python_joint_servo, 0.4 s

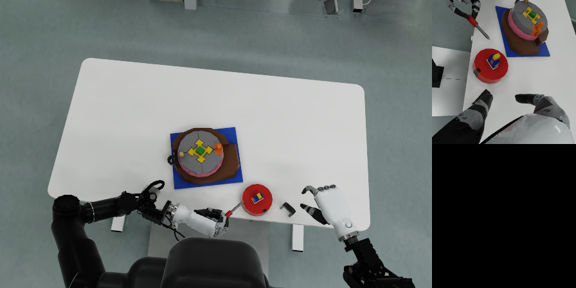R joints 79 -97 -41 119 -84 -43 15, 298 -283 176, 28 64 -71, 94 -1 35, 28, tips 13 126 188, 16 174 205, -4 127 155, -24 136 149, -45 144 144. L joints -48 24 -3 -87 -139 44 24, 239 -58 77, 26 -72 -65, -62 -64 45, 13, tips 16 112 199, 12 161 213, 23 124 157, 41 135 149, 59 146 140. Camera 66 -23 1223, 34 1 -94, 9 -100 2
right.servo_j([1.372, -1.689, -0.715, 2.085, -1.472, -0.757, 0.267])
right.gripper.move(0.028)
right.move_thumb(0.013, 0.126, 0.188)
right.move_index(0.016, 0.174, 0.205)
right.move_middle(-0.004, 0.127, 0.155)
right.move_ring(-0.024, 0.136, 0.149)
right.move_little(-0.045, 0.144, 0.144)
left.servo_j([-0.830, 0.424, -0.059, -1.523, -2.431, 0.770, 0.414])
left.gripper.move(0.013)
left.move_thumb(0.016, 0.112, 0.199)
left.move_index(0.012, 0.161, 0.213)
left.move_middle(0.023, 0.124, 0.157)
left.move_ring(0.041, 0.135, 0.149)
left.move_little(0.059, 0.146, 0.140)

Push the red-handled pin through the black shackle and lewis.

right.servo_j([1.378, -1.690, -0.708, 2.085, -1.471, -0.756, 0.267])
right.gripper.move(0.033)
right.move_thumb(0.013, 0.127, 0.187)
right.move_index(0.015, 0.173, 0.205)
left.servo_j([-0.884, 0.395, -0.005, -1.491, -2.427, 0.769, 0.468])
left.gripper.move(0.000)
